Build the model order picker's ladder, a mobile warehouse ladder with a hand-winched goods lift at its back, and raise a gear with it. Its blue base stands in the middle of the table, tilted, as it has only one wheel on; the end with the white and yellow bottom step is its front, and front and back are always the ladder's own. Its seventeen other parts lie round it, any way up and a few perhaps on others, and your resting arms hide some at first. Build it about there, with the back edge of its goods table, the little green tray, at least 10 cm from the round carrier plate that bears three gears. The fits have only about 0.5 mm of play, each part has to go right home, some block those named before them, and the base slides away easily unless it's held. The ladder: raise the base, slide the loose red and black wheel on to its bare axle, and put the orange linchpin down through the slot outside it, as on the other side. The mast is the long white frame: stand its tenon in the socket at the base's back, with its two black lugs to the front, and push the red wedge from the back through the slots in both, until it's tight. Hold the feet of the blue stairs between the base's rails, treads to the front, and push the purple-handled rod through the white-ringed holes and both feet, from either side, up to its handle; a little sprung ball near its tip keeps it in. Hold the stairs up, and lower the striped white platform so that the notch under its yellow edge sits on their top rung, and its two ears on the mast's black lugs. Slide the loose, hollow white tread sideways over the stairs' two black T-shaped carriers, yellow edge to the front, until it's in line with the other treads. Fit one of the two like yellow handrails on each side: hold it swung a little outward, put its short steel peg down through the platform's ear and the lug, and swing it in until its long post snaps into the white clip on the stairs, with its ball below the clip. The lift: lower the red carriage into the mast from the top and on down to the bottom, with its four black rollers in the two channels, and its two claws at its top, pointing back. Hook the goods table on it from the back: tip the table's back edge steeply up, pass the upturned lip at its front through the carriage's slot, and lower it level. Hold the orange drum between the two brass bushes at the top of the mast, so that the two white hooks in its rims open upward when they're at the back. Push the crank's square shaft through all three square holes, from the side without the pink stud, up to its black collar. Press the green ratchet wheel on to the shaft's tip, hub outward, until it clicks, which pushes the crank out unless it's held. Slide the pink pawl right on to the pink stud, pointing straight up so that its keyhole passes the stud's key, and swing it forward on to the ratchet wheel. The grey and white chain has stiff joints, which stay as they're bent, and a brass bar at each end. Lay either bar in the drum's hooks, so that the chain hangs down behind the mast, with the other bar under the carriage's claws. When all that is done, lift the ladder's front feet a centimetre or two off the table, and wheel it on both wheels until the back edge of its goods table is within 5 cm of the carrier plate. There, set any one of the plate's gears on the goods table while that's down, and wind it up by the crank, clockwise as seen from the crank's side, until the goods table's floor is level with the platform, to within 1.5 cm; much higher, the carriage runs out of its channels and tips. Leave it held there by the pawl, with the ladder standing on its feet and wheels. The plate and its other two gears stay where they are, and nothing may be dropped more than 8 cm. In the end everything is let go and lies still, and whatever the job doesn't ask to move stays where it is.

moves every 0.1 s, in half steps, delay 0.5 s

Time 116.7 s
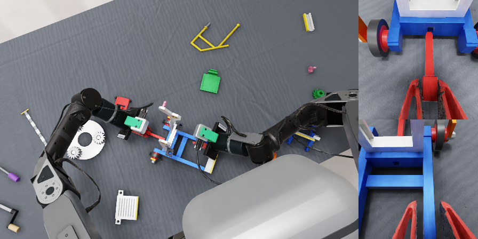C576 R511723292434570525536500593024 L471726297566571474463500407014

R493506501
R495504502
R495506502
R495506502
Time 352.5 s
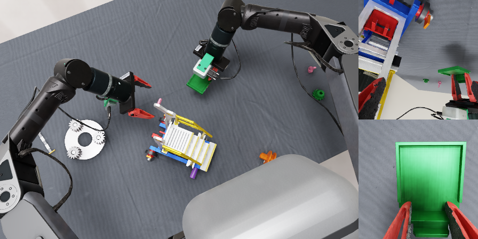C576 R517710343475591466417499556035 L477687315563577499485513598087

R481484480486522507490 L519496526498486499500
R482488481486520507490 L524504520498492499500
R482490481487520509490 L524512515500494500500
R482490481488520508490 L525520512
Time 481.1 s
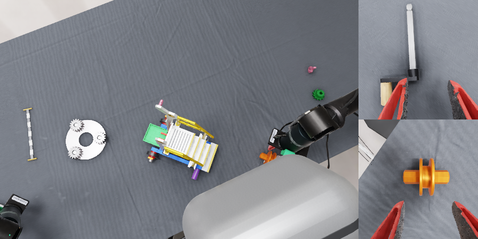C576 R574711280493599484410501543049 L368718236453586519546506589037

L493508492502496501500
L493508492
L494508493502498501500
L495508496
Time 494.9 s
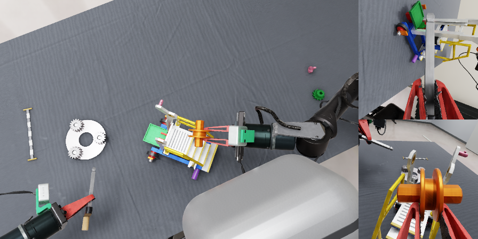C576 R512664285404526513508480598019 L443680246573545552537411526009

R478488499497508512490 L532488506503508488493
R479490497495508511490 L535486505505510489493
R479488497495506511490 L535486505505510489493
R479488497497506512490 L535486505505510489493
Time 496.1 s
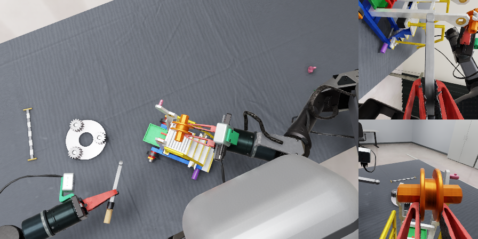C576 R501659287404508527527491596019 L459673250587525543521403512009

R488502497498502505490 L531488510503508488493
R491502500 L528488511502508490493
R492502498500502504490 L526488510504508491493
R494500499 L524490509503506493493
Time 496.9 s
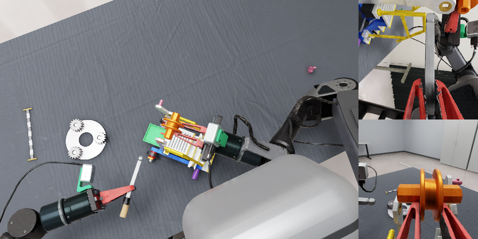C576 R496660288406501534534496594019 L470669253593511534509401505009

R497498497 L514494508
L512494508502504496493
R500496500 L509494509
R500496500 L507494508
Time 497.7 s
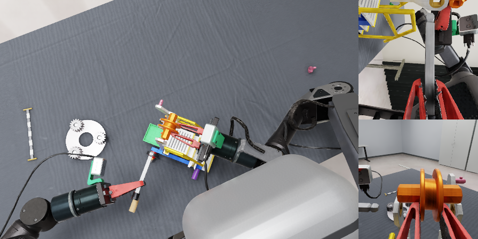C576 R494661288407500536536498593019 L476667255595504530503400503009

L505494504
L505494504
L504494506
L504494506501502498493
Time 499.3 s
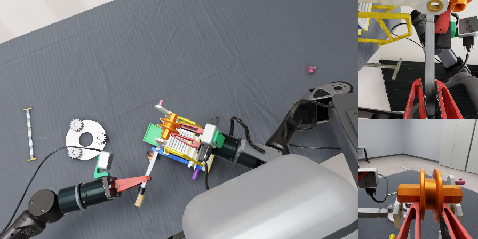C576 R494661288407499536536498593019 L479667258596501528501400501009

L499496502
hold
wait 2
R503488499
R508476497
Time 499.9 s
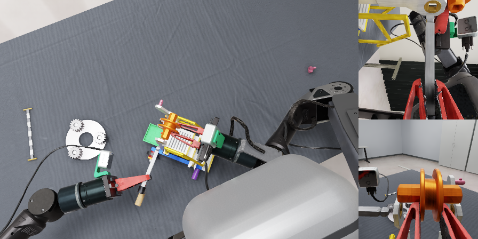C576 R494661288407499536536498593019 L479666259596501528501400501009

R508472497
R506468496
R506468496
R506474496
R503486499544498485490
R500496500587500469490
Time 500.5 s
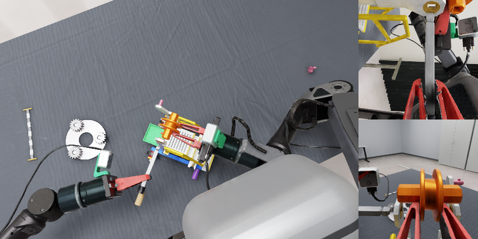C576 R495659287407500536536499593019 L479666259596501528501400501009

R500496500597502465490
R500498500595502466490
R501498498595502466490
R502500501595502465490
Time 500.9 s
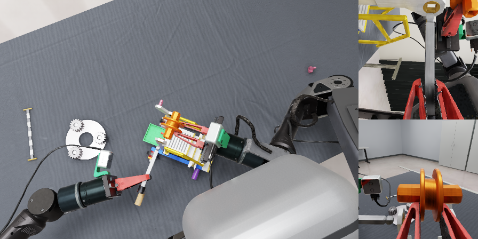C576 R496655287406500535535485592019 L479666259596501528501400501009

R500502500594502464490
R500502500595502465490
R500502500595502465490
R500502500595504465490
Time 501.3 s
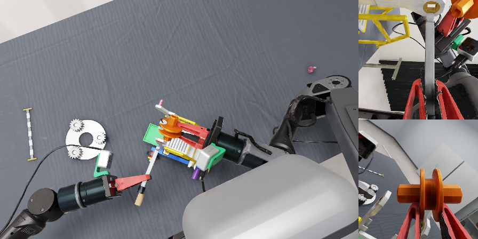C576 R496654287406498535522419554019 L479666259596501528501400501009

R501502503595504465490
R500502500594502464490
R501502503596502463490
R501502503596502463490
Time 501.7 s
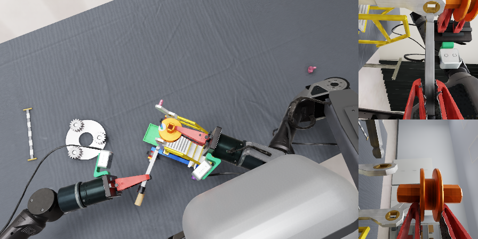C576 R496654287406499535496401485019 L479666259596501528501400501009

R501504503595504465490
R503504503595502465490
R503504503554502478490
R504504506511502494490
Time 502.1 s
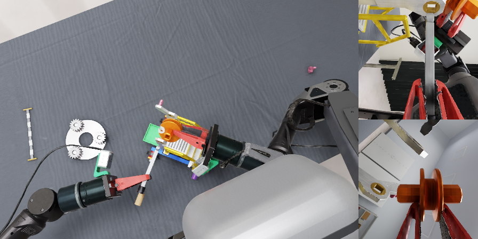C576 R496654286406498535473441424019 L479666259596501528501400501009

R500502504
hold
hold
R499504502 L501500503
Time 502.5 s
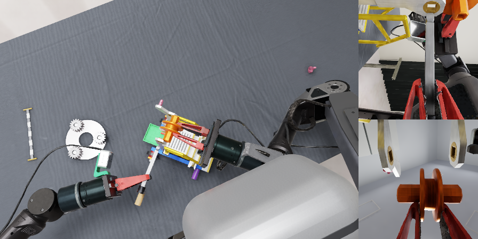C576 R496654286406499535465500406019 L479666259596501528501400501009

R498504504 L501500503501500498492
R497504503501502498490
R497504503 L501502503
R496504500
R496504500499500497490 L502500501
R496504500 L502500501
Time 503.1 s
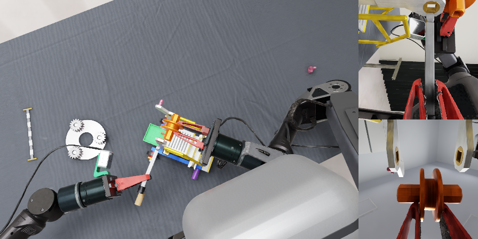C576 R496655287407499536464501407019 L479666259596500528500400501009

R496502500 L501500503
R497502503500502500490
R496502500 L501500503501500498492
R496502500 L501500503
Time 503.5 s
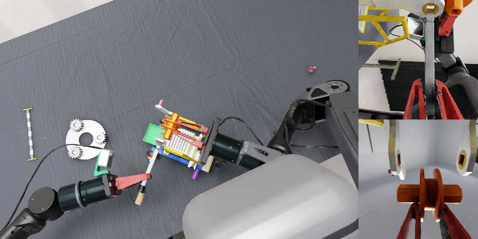C576 R495656287407500536464501407019 L479666259596500528500400501009

R497502501501502498490 L501500503
hold
hold
hold
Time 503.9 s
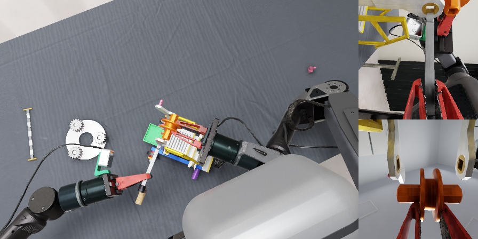C576 R495656287407501537463501407019 L479666260596500528499400501009

hold
R497506501 L501500503
R496510500 L503502503
R496510500499498502490 L503502503
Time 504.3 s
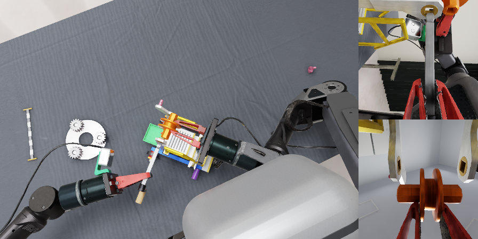C576 R494657288407501538462501407019 L479666260596499528499400500009

R497510501 L500500504
R498510504 L500500504
R500514504
R500516504 L501500503
R500518504 L500500504
R499520506 L500502504
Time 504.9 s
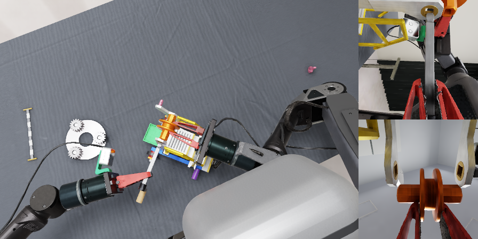C576 R493658287407500536464501407019 L480666260596499527499400500009

R499522506496502494490
R499524506496502494490 L501500503
R498524504496502494490
R498526504496502494490
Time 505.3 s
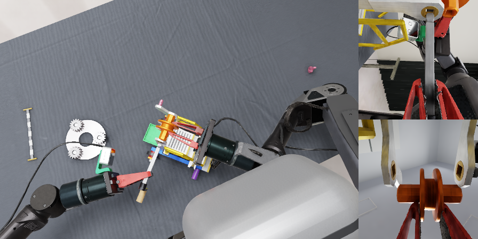C576 R493658287407498536464501407019 L480666261596499527499400500009

R499528506496502494490 L501500503
R499530506496502494490
R499532506494502493490
R499532506495502491490 L499498502
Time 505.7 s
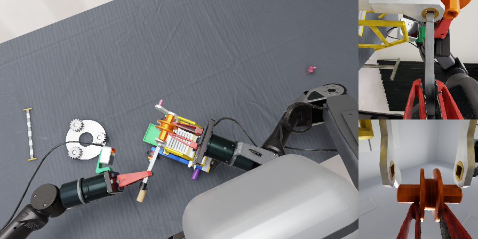C576 R493658287407497536464501407019 L480666261596499527499400500009

R499534506495502491490 L501498503
R499536506495502491490
R498538508495502491490 L501500503
R498540508493502490490
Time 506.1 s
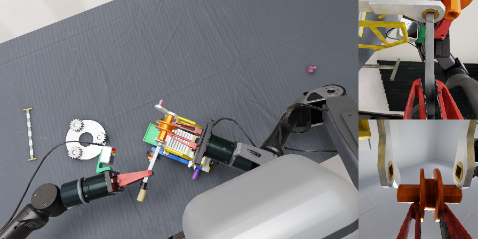C576 R492658287407496536464501407019 L480666261596499527499400500009

R500540509494502489490
R501540507494502489490
R500540509494502489490
R500540509494502489490
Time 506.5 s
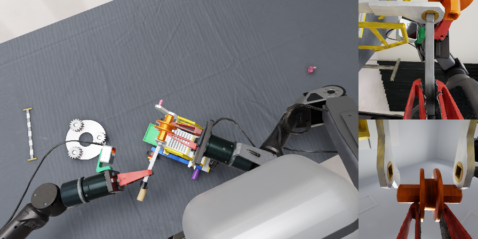C576 R492658287407495535464502407019 L480666262596499528499400500009

R500538509494504489490
R503538508494504489490
R503538508494504489490
R501538507494502489490
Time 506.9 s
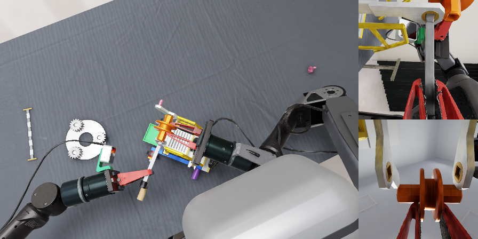C576 R492658287407495535465501406019 L480666262596499528499400500009

R501538507494502489490
R501538507494502489490
R500538509494502489490
R501538507494502489490
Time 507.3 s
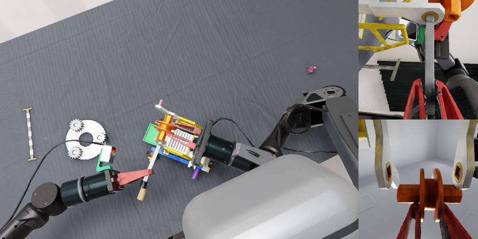C576 R492658287407494535465502406019 L480666262596499528499400500009

R501538507494502489490
R506526507494502489490
R508514506494502489490
R508510506494502489490
R508500506497502492490
R509488504498502495490
R507486503
R505486502
R503488499
R502490501
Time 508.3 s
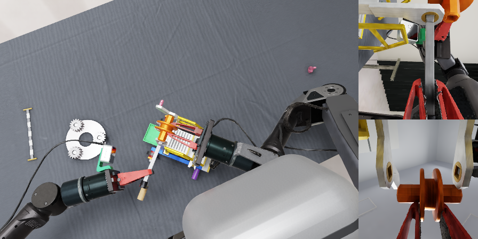C576 R493658287406499535465501406019 L480666262596499527499400500009

R502490501
R502490501
R502490501
R502492501
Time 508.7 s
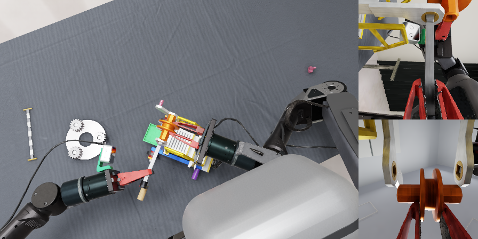C576 R493658287407502536464500407019 L480666262596499527499400500009

R501490498
R499490497
R499492497
R501496498
hold
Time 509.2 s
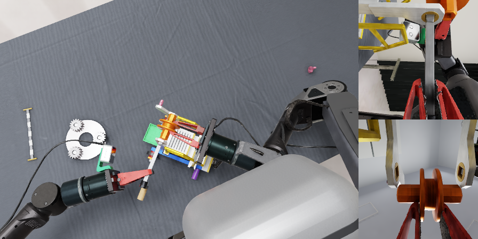C576 R494658288407503537463500407019 L480666262596499527499400500009

hold
hold
hold
R499502502
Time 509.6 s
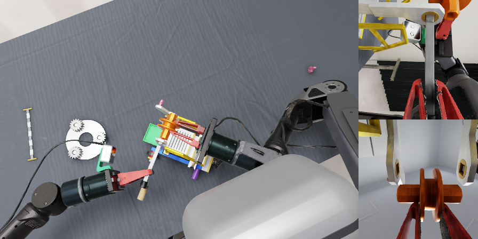C576 R494657287407502537463500407019 L480666262596499527499400500009

R499504502
R498506504
R500508504
R500510504
R498510504
R498512504
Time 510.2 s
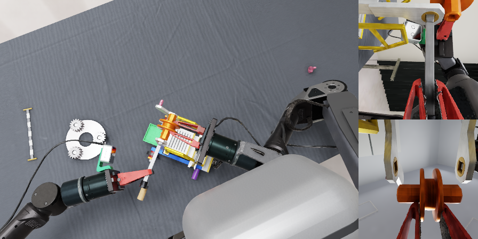C576 R494657287407501536464501407019 L480666262596499527499400500009

R499512502
R499512502
R499510502
R499506502
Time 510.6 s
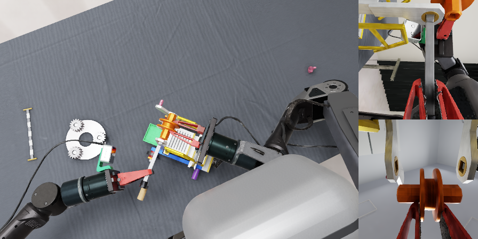C576 R494657288407501536464501407019 L480666262596499527499400500009

R499506502
R499506502
R499506502
R500504500
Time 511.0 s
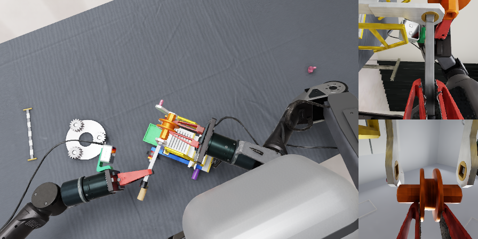C576 R493658288407501536464501407019 L480666262596499527499400500009

hold
hold
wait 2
R499502502
R500504500
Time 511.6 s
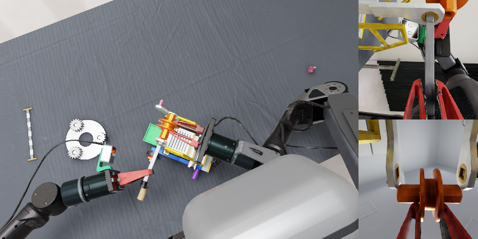C576 R493659288407501537463501407019 L480666262596499527499400500009

R500506500
R498506499
hold
R498502499
R498502499
R498504499
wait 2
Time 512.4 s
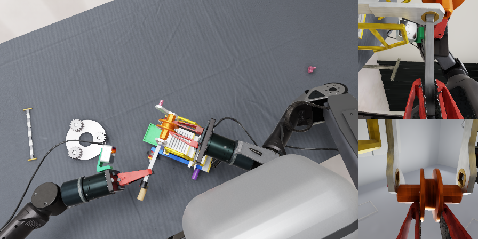C576 R493660288407502537463501407019 L480666262596499527499400500009

hold
hold
R500500500
R500504500
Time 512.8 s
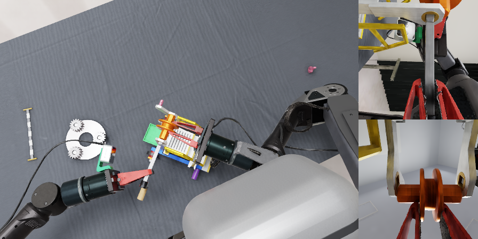C576 R493661288407502537463501407019 L480666262596499527499400500009

R499508502
R498506499
R498506499
R498506499
R500508500
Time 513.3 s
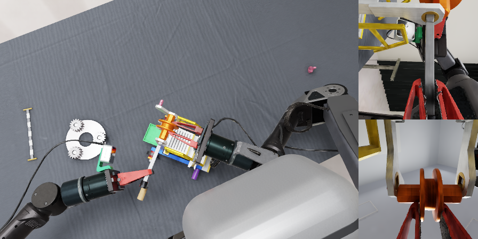C576 R493661288407501537463501407019 L480666262596499527499400500009

R500506500
R498506499
R498506499
R500506500
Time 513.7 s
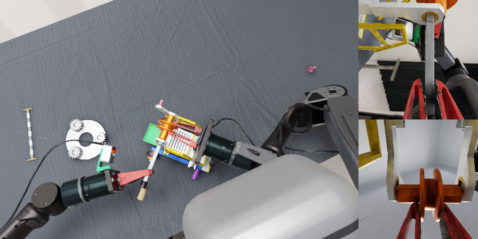C576 R492662288407501537463501407019 L480666262596499527499400500009

R500506500
R500504500
hold
hold
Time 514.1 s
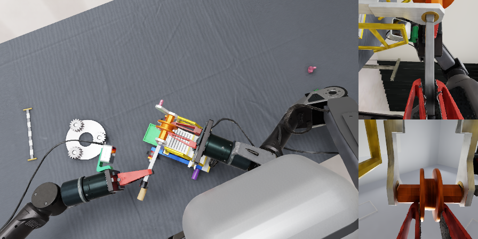C576 R492663288407501537463501407019 L480666262596499527499400500009

hold
L501500503
L502500505
L502498505
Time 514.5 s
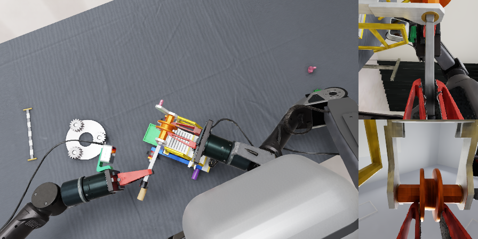C576 R492664288407501537463501407019 L480666262596499527499400500009

L504498506
L504500506
L504500506
L502498505
L502498505
L502500505
L504500506
L504498506
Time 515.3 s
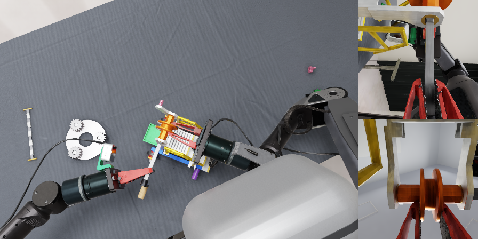C576 R492664288407501537463501407019 L481666263596499527499400500009

L504498506
L502498505
L502500505
L502500505
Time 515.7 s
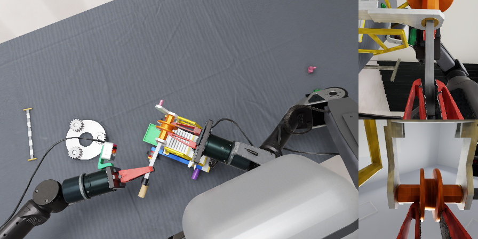C576 R492664288407501537463501407019 L481666264596499527499400500009

hold
hold
hold
hold
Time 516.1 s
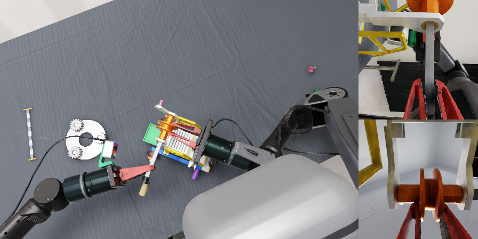C576 R492664288407501537463501407019 L481666265596499527499400500009

L506498511
L508498521
L509500519
L509500519
L509500519
L509498519
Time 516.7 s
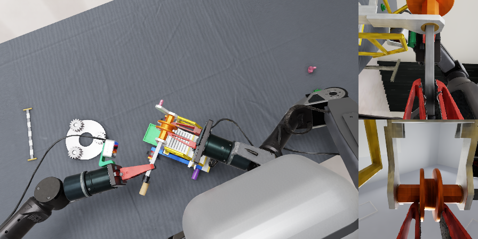C576 R492664288407501537463501407019 L482666266596499527499400500009

L507500514
L505500513
L505500513
L505500513
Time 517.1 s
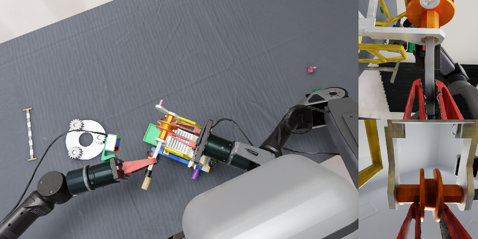C576 R492664288407501537463501407019 L483666269596499527499400500009

L506500511
L506500511
L505500509
L505500509
